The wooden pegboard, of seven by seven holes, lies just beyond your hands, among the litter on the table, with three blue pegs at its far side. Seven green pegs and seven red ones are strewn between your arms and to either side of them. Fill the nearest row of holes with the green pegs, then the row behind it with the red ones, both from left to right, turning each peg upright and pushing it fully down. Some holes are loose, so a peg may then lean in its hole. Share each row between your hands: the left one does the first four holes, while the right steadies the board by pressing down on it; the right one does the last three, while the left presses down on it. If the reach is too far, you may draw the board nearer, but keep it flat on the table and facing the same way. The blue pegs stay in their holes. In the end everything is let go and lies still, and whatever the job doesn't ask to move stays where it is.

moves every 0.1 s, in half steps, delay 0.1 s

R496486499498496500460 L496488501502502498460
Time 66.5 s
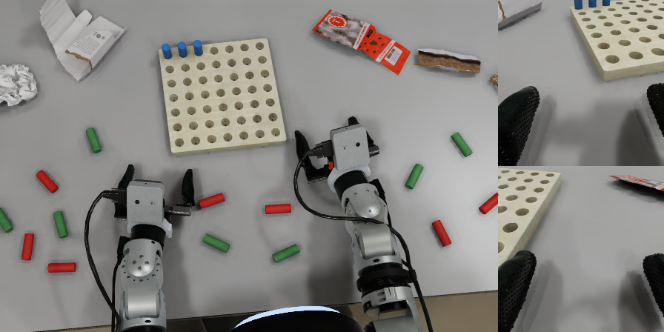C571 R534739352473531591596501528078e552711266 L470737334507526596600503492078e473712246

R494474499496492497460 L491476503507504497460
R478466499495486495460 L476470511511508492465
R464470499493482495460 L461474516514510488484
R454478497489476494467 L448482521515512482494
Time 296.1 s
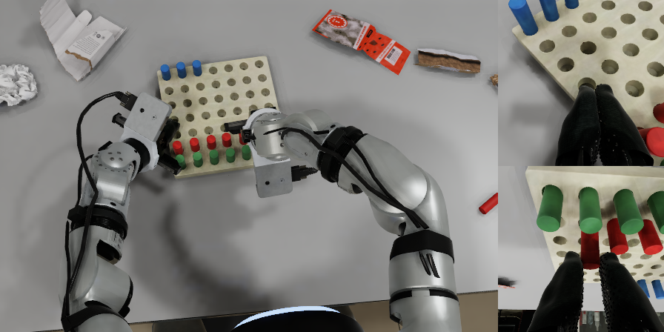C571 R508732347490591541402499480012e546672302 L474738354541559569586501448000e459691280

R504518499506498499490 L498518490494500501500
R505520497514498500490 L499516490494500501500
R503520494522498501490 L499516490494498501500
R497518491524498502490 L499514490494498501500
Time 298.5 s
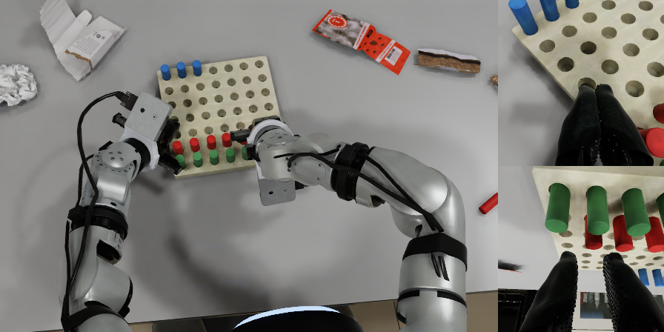C571 R510730346489584554402500481018e553674301 L474738354541559569586501448000e459691280

R549474495509524536500 L498516490494500501500
R562476493510528542500 L499514490494500501500
R560474493512528542500 L498514490494500501500
R560476491510530542500 L498516490494498501500
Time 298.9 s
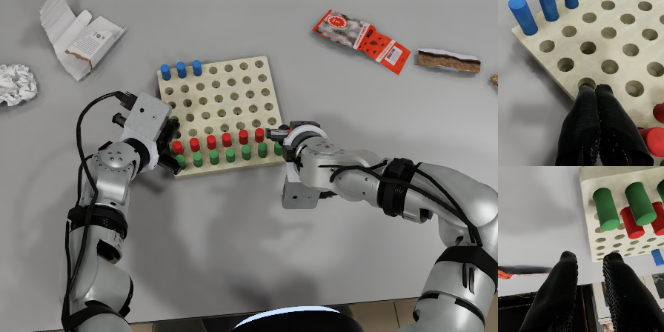C571 R521729344484580558402482497018e566675296 L474738354542559569585501448000e459691280

R562478491510530540500 L498516490494498501500
R564480489508532540500 L496516489494498501500
R565482487507534537500 L498518488494500501500
R567484486505536537500 L496518489494500501500
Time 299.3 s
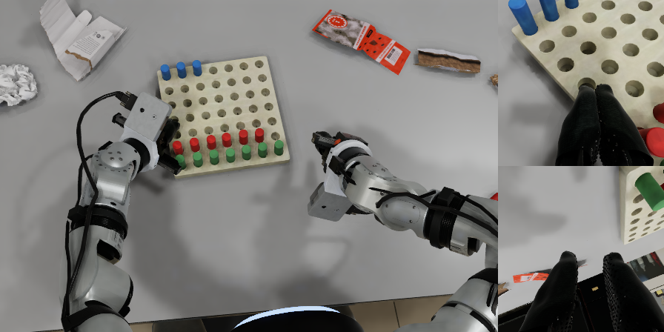C571 R534728341479574564409462514018e578676287 L474739354541559569586501448000e459691281

R567486484505536537500 L498518490494498501500
R571488482503538535500 L498516490494498501500
R570488480503540533500 L498516490494498501500
R572490480504542531500 L498518488494500501500
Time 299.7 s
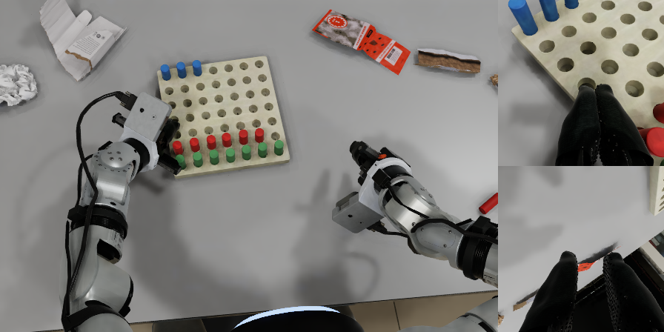C571 R547728337480570568423446533018e586675278 L474739354542559569585500448000e459691281

R572494478502542529500 L498518488494500501500
R574496477502544527500 L496518489494498501500
R577496475502544525500 L498516490494498501500
R577498471503546523500 L496516489494498501500
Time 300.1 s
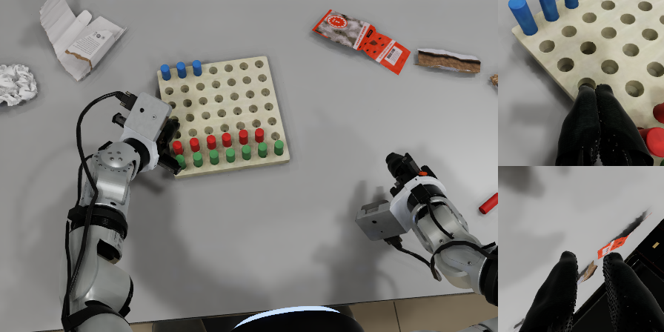C571 R560729332486568572443435551018e589672271 L474739354542559569585501448000e459691280

R577498471503546521500 L498518488494498501500
R573502470501546518500 L498518488494500501500
R573502470502548516500 L498518488494500501500
R565502471504548515500 L496518489492500501500
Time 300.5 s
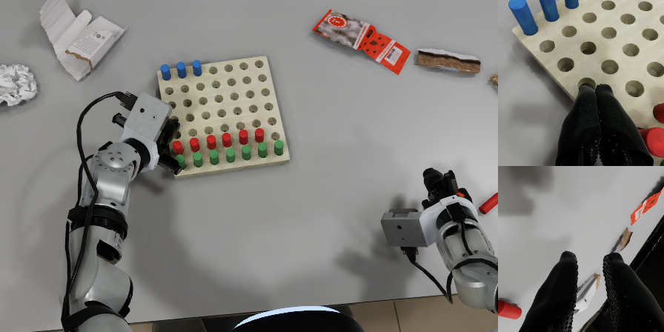C571 R573730326498567574467429563018e591669266 L474738354541559569586501448000e459691280

R561502473504548513500 L498516490494500501500
R552502475504548511500 L498516490494500501500
R548504479504548511500e502524484 L499514490494498501500
R539506480505550509500e500536486 L496516489493498503500
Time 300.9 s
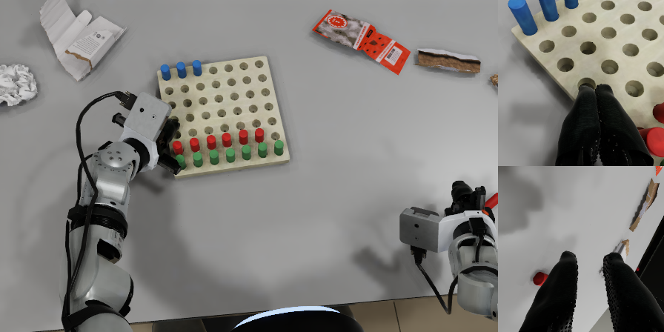C571 R582731322514566574492426567018e592670264 L474739354542559569585500448000e459691281

R536498487507550505500 L498516490494498501500
R525490496508532501500 L498518490494500501500
R524496489506532499500 L496518489494500501500
R522498489506534499500 L498516490
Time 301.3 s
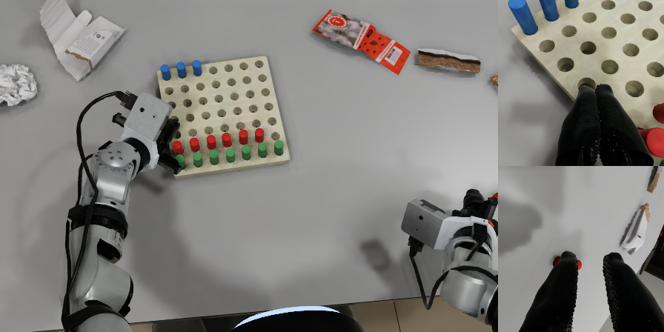C571 R587732320529564571512424564018e591677262 L474739354542559569585500448000e459691281

R518502490504530499500 L499516490
R522496491507532497500 L498516490494498501500
R524496491509538495500 L498516490494498501500
R524498489511546494500 L498516490493498503500
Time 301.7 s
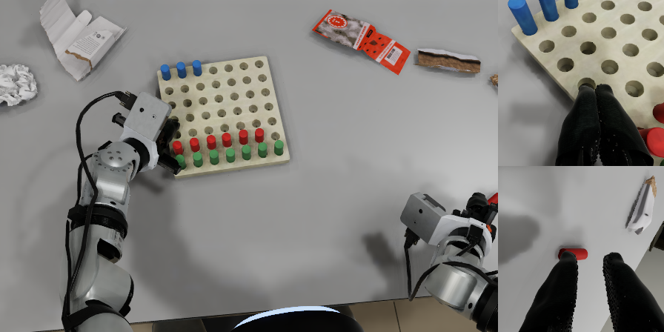C571 R588733318541562567525422558018e589684262 L474739354542559569585500448000e459691281

R528494490512548490500 L498518488493498503500
R526494492512548488500 L498518488494500501500
R526496492512548488500 L498516490
R514506486531556521500 L496516489494500501500
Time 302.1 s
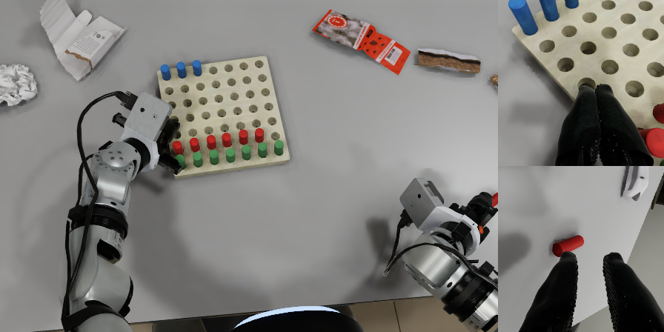C571 R591732319561553559535416541018e582695264 L474739354541559569586501448000e459691281

R508508485559564549500 L498516490494500501500
R509494495585570565500 L499516490
R507484507595572569500e482530443 L498516490494498501500
R504482511597572567500 L498516490494498501500
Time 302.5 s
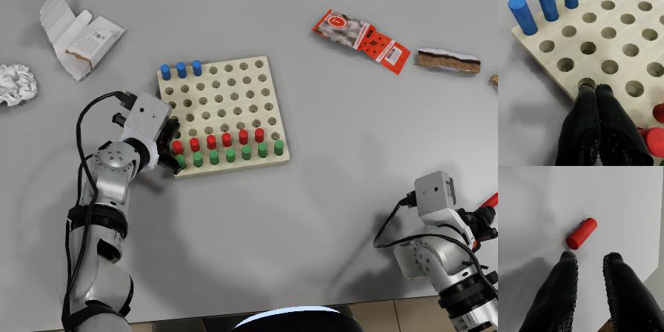C571 R592735315567555550565424496018e578701260 L474739354542559569585500448000e459691281

R504482511597572567500 L498516490494498501500
R505484507597570567513 L498518488494500501500
R511480508598572565513 L498518488494500501500
R511480506567546540508 L496518487494498501500
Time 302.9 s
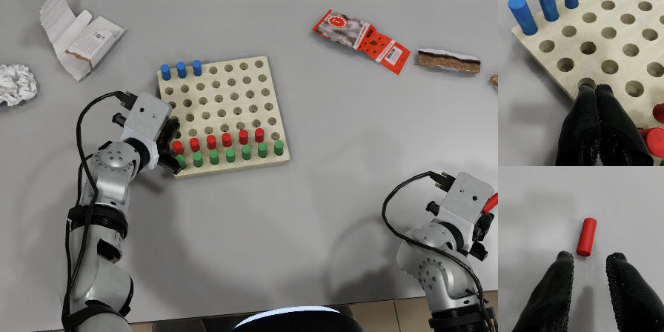C571 R591736316566556550571475434026e571707252 L474739354542559569585500448000e459691281

R511480506534522515500 L496516489494498501500
R508484501510504498500 L496516489494498501500
R500490500 L496518487494498501500
R498492500 L496518487494498501500
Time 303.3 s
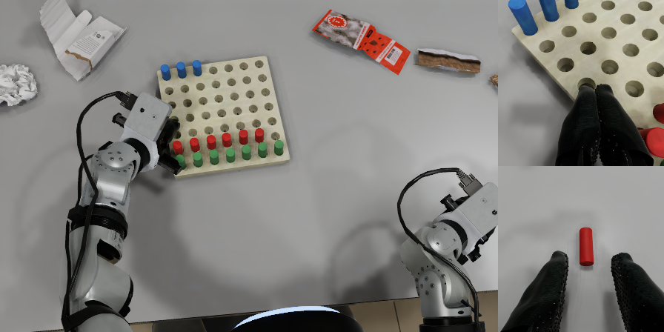C571 R593734317567554551561499421030e567709249 L474739354541559569586501448000e459691281

R498494500 L496516489494500501500
R498496500 L496518489492500501500
L498518490492500501500
L498516490494500501500
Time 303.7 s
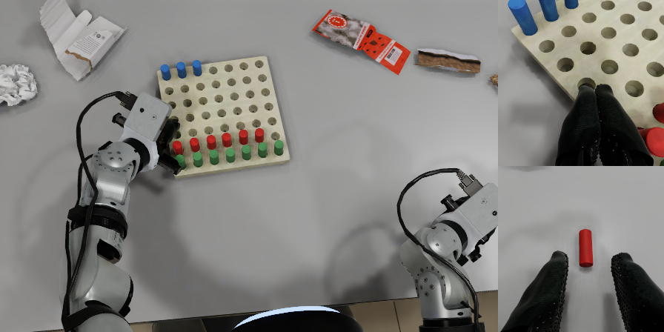C571 R593734316567553552561499421030e567709249 L474739354542559569585500448000e459691281

L498514490494498501500
L498516490494498501500
L498516490493498503500
L496518489494498501500
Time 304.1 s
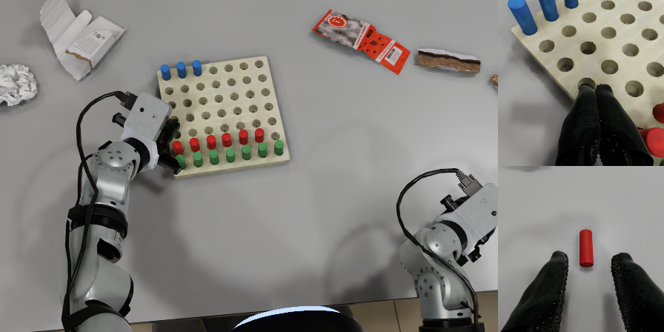C571 R592733316567553552561499421030e567709249 L474739354542560569585500448000e459691281

L498518488494500501500
L498516490
L498516490
R505512505 L498516490494498501500
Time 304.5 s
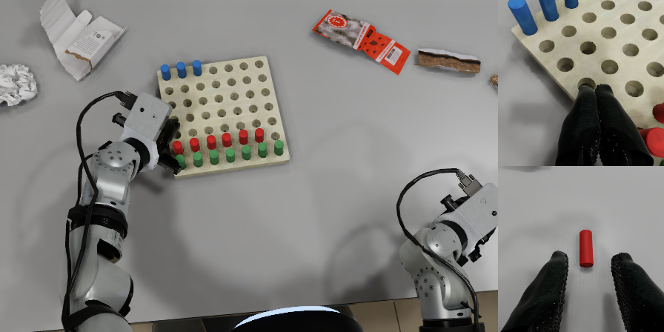C571 R593733316567552552561499421030e567709249 L474739354542559569585500448000e459691281

R513524510500498500500 L498516490
R518536513 L498516490493498503500
R518538513498498500500 L498518488494498501500
R513534510 L498518488494500501500
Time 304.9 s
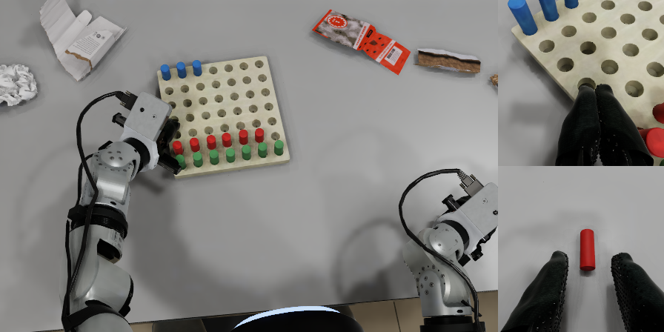C571 R594737318567552553562499422030e567709249 L474739354541560569586500448000e459691281

R509530507 L498516490
R503520505 L496518489494500501500
R500518502 L498516490
R498512502500500502470 L498516490494498501500
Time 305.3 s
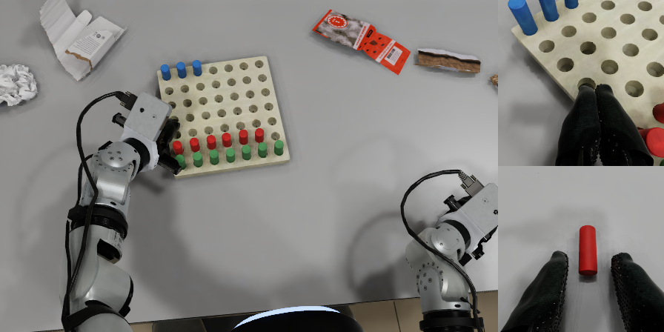C571 R596741319567552553563498422030e567709251 L474739354542559569585500448000e459691281

R498510502500500502470 L498516490494498501500
R498506502500500502483 L496516489493498503500
R498506502500500502489 L498518488494500501500
R496504499500500502489 L498518488494500501500
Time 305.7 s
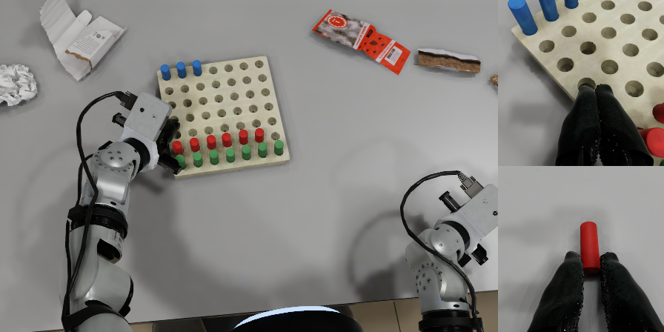C571 R596742319567552553563499422012e566709251 L474739354541559569586500448000e459691281

R496502499500500502489 L496516489494498501500
R496488499 L498516490494498501500
R496476499 L496518489494498501500
R498452500 L496518489494498501500
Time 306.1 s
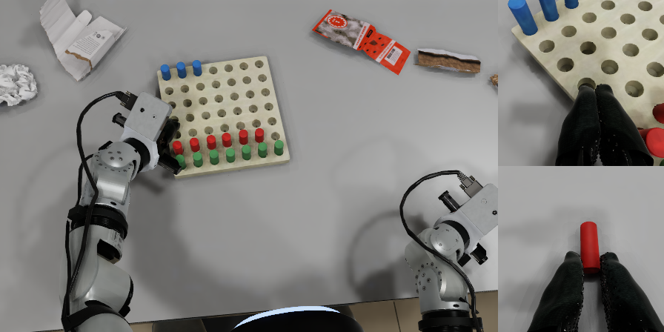C571 R596741319567552553563499423012e567709251 L474739354541559569586500448000e459691281

R502436500 L496518489494498501500
R500452500 L498516490494500501500
R498476500 L498516490494500501500
R498494500 L498516490494500501500
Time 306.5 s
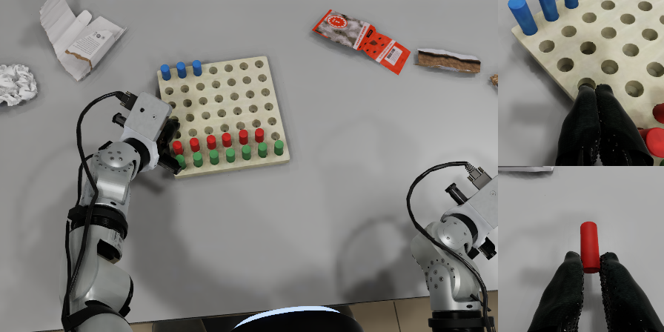C571 R596733319567552553563498422012e569708251 L474739354542559569585500448000e459691281

L498516490494500501500
L498516490494498501500
L498516490494498501500
L498516490494498501500
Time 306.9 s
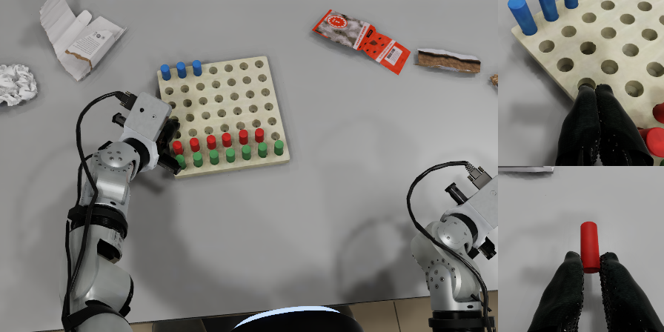C571 R596733319567552553563499422012e569708251 L474739354542559569585500448000e459691281

L498518488494498501500
L498518488494500501500
L498518488494500501500
R500500500467476475490 L496518489494498501500
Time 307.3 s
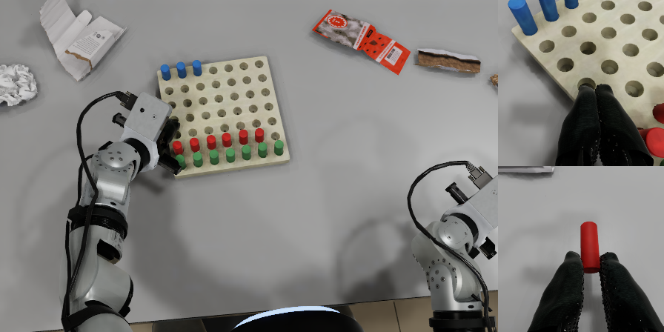C571 R596733319566552553563499422012e570707251 L474739354541559569586501448000e459691281

R502500500437452450490 L498516490494500501500
R498502500413434432490 L498516490494500501500
R493512495407432432490 L498516490494500501500
R493516491405432429490 L498516490494498501500
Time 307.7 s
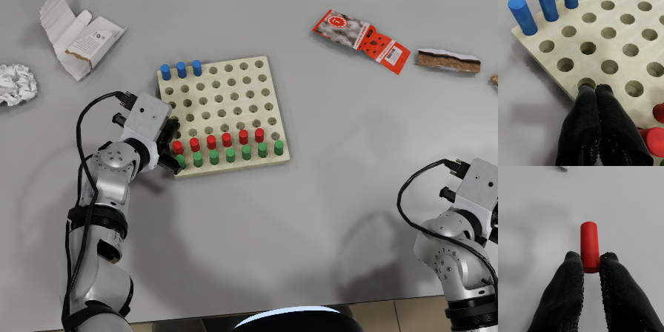C571 R597730321567551554574456449012e577702256 L474739354542559569585500448000e459691281

R498516488406434427490 L498516490494498501500
R500516486404434427490 L498516490494498501500
R504516486404434425490 L498518488493498503500
R497506491427444449490 L498518488494500501500
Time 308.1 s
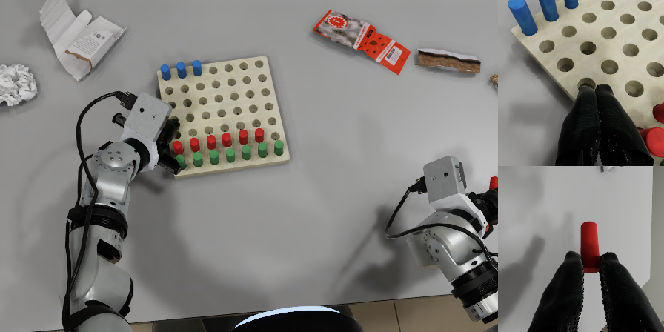C571 R595731321565552555554417514012e582694265 L474739354542559569585500448000e459691281

R490500499449454474490 L498518488494500501500
R473492506465460493490 L496518489494500501500
R465486515472460498490 L498516490494500501500
R459486518474460498490e505434537 L498516490494500501500
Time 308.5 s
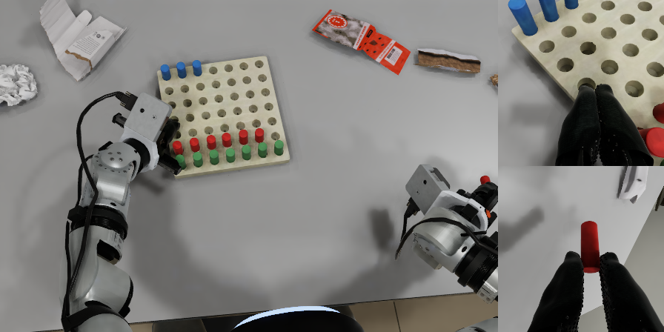C571 R591729323557559557531420552012e585684273 L474738354542559569585501448000e459692280

R461486518474462496490e501432536 L498516490494498501500
R457494516474462496490 L498514490494498501500
R460500510472460496490 L498516490494498501500
R463492517477458493490 L498518488492498501500
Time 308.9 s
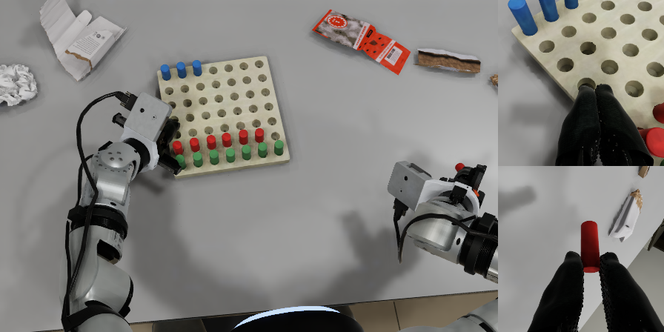C571 R583726327542567561515428568012e585673279 L474738354541559569585501448000e459691280

R461488520479458491490 L496518489494498501500
R455492520481458491490 L496518489494500501500
R456490522483458489490 L496518489494500501500
R456490522485456490490 L498516490494500501500
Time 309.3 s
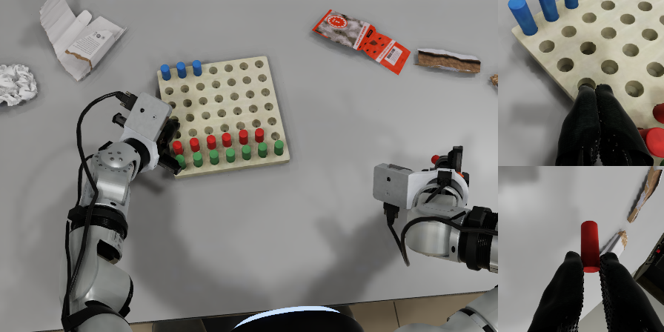C571 R574723330529573561494437578012e584665283 L474738354542559569585501448000e459691280

R454488525486456488490 L498516490493498503500
R450490525488454488490 L498516490493498503500
R448490527488454486490 L498516490491498503500
R444490526490454486490 L498516488494500501500
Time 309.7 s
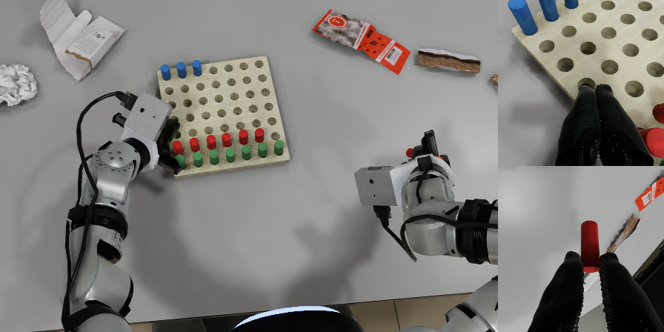C571 R565721333516578560470446578012e581659285 L474739354541559569586501448000e459691281

R443488530492454485490 L496516487494500501500
R443490532494454485490 L496516489494498501500
R441490532494454483490 L496518489494498501500
R438490533496456483490 L496516489494498501500
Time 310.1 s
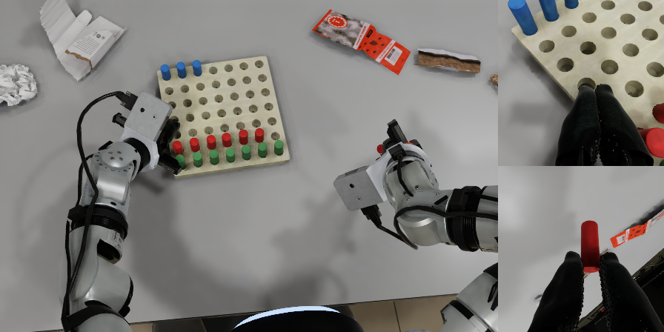C571 R555721336505582557445455570012e577656288 L474738354541559569586501448000e459691281

R436488533496456483490 L496518489494500501500
R436488533498456484490 L496518489494500501500
R434486535499454482490 L498516490494500501500
R432490534501454482490 L498516490494498501500
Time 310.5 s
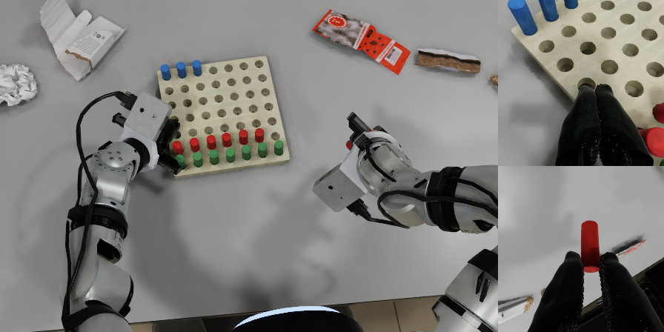C571 R543721339498585553424464554012e572654293 L475739354542559569585500448000e459691281

R430490536501456482490 L498516490494498501500
R430492534501458482490 L496516489493498503500
R428492536501458482490 L498516488493498503500
R434494535503458482490 L498518488494500501500
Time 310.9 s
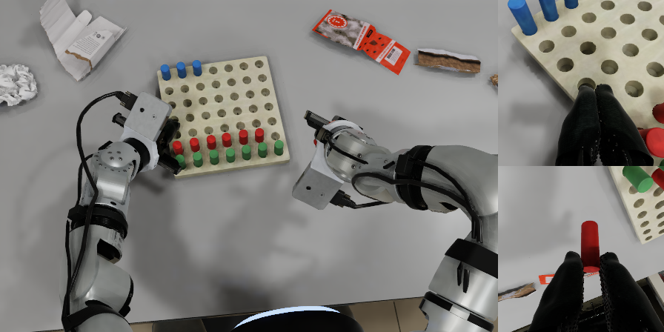C571 R530722341492588548409474533012e563653297 L475739354541559569586500448000e459691281

R438494533503456482490 L496516489494500501500
R449494533503458482490 L496516489494500501500
R455498530503458480490 L498516490494500501500
R467500530503458480490 L498516490494498501500
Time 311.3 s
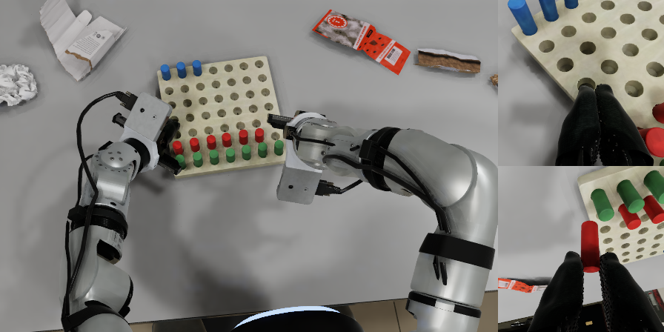C571 R520725343489590542402485508012e554655301 L475738354541559569585501448000e459691280

R474500526503458480490 L498516490494498501500
R488494525504472486490 L498516490494498501500
R493500517504480488490 L496518489494498501500
R496506514501482490490 L498516490494500501500
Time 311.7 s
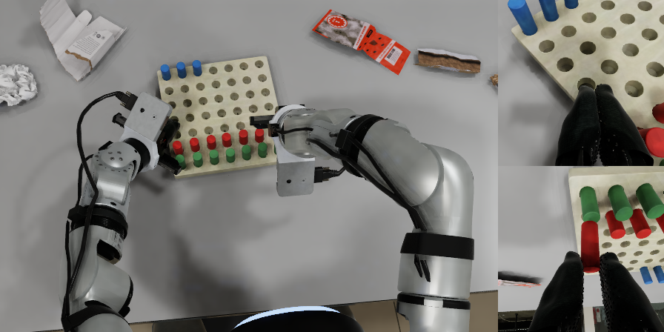C571 R516726345488591539401493487012e548656302 L475739354541559569586501448000e459691280

R496504514503486490490 L496518489494500501500
R499510508501492494490 L498516490494500501500
R503516505 L498516490494498501500
R504516503 L498516490494498501500
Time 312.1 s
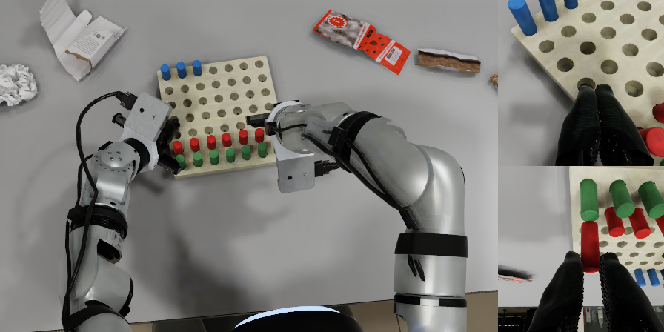C571 R515726347488591540402496480012e546657302 L475739354542559569585500448000e459691281

R504520499 L496516489493498503500
R500502514 L498518488494498501500
R498500516 L498518488494500501500
R500500514 L496516489494500501500
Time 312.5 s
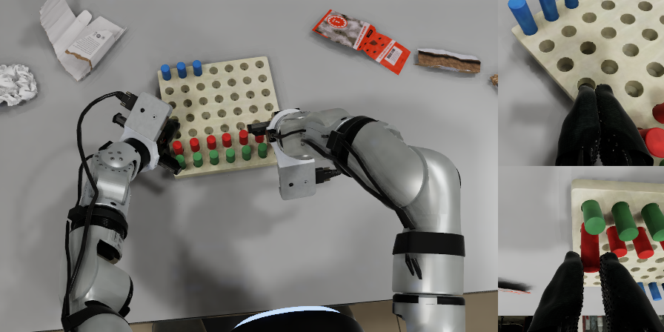C571 R515731345489592537402496480012e546659302 L475738354541559569585501448000e459691280

R500496514 L496518489494498501500
R500494514 L498516490494498501500
R500492514 L498516490494498501500
R500492514 L496518489494498501500
